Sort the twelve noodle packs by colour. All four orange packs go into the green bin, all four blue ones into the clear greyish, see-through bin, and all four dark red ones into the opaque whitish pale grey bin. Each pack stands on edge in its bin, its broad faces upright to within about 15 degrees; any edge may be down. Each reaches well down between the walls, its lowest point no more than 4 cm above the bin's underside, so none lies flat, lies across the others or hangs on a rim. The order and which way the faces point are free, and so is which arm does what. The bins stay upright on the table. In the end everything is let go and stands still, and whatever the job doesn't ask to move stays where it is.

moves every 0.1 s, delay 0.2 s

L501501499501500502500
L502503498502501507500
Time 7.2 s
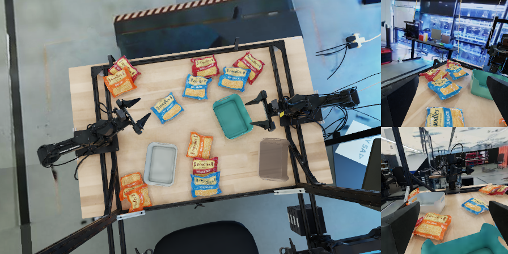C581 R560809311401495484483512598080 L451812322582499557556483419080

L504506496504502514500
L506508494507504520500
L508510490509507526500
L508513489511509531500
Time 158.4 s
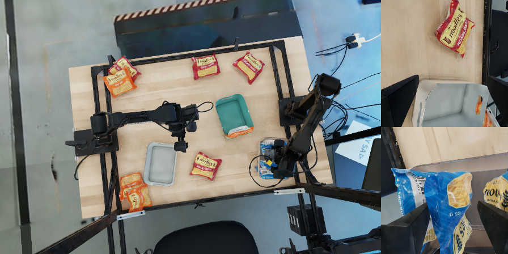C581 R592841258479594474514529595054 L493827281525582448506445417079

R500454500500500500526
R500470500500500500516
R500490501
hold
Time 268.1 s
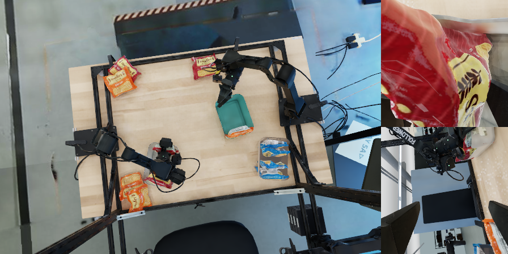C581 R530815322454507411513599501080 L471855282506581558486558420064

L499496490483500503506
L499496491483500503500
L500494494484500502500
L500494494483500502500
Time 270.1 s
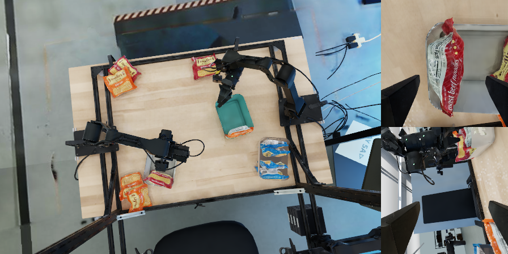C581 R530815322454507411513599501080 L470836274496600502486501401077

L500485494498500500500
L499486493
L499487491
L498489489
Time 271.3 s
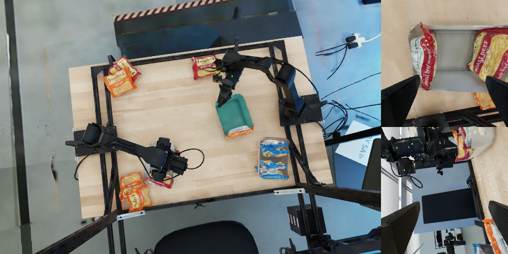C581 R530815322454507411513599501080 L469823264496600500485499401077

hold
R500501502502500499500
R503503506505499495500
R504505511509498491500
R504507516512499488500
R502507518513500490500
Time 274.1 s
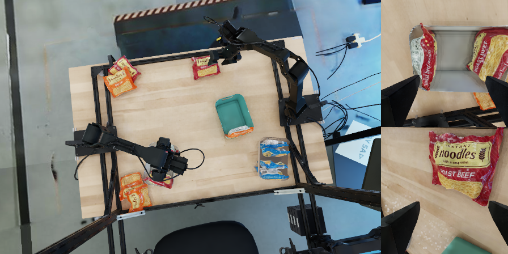C581 R528839379449584481582554520080 L469823264496600500485499401077

hold
hold
hold
hold
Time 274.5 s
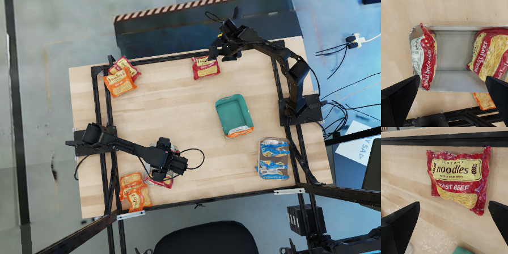C581 R528839382449585487583553517080 L469823264496600500485499401077

R499515503
R498528504500499500500
R498526503
R499520503
R498518502500499501500
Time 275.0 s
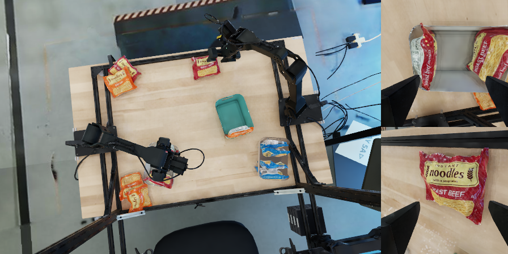C581 R528845383449585487583552518080 L469823264496600500485499401077

R498518502
R499514501500499500500
R499510502
R499507501
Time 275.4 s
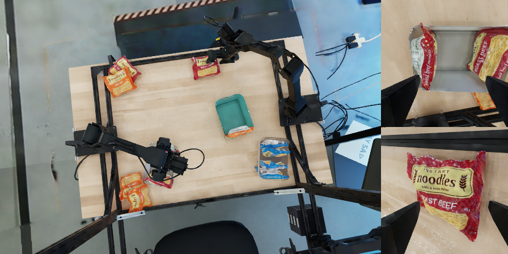C581 R527852384449585486583553519080 L469823264496600500485499401077

R499506501
R499505499
R499506499
R500506499
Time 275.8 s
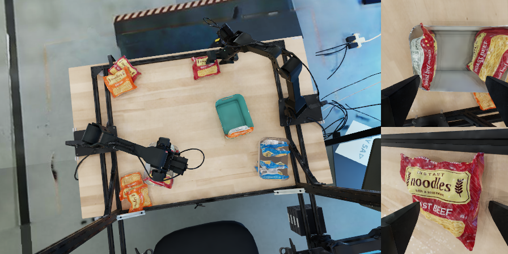C581 R527855384449585486583553519080 L469823264496600500485499401077

R501506500
R500505499
R500504500
R500503500
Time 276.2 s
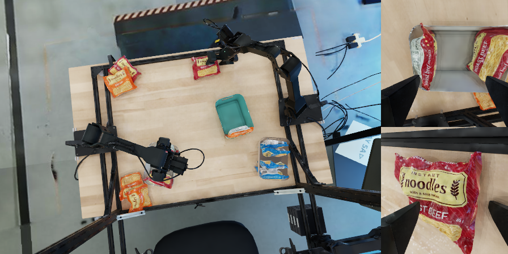C581 R527857384449585486583553519080 L469823264496600500485499401077

R501503500
R500503498
R501503499
R501503500
R501503500
R501503499
R501502499
R501503499
R501503499
R501503499
R500502500
R501503499
R501497499
R501491499
R494492498
R487495498
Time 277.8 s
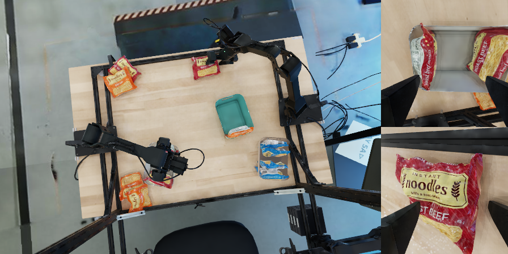C581 R527857384449585486583553519079 L469823264496600500485499401077

R484500497500499498500
R485502497501500496500
R487504498503500490500
R490507497504500484500
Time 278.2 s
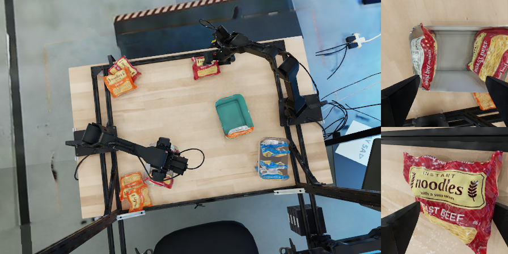C581 R523856383451586486584551520079 L469823264496600500485499401077

R491507498505500481500
R491507498505500481500
R490507499505500481500
R492509498505500480500
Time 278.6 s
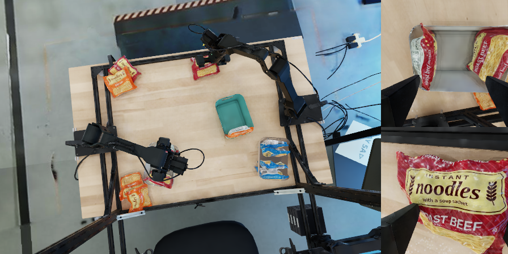C581 R519859382470595491592531523079 L469823264496600500485499401077

R492508497503500488500
R493507497500500495500
R495504498497501506492
R495501496495500514492
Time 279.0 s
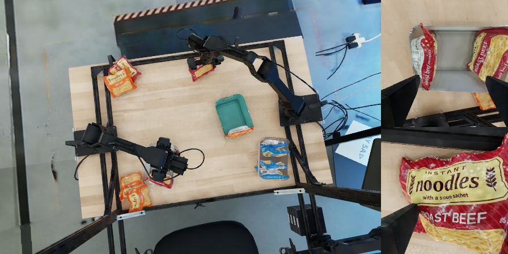C581 R514860382488599497596512524080 L469823264496600500485499401077

R494499498495500518488
R493497498495500519491
R494496498495500519483
R495497497495500519487
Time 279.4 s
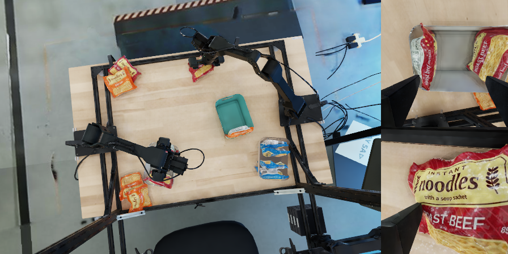C581 R513860381471595491593530522070 L469823264496600500485499401077

R495498497495499519480
R495497497495499520486
R496497499496500518478
R496496499496501516483
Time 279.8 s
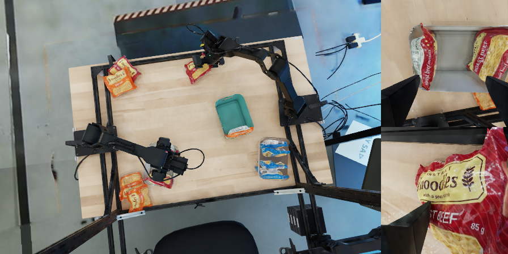C581 R510859380447583485581555519050 L469823264496600500485499401077

R496494499498500509473
R498495499499500503478
R498494499500500500467
R497494500500500500467
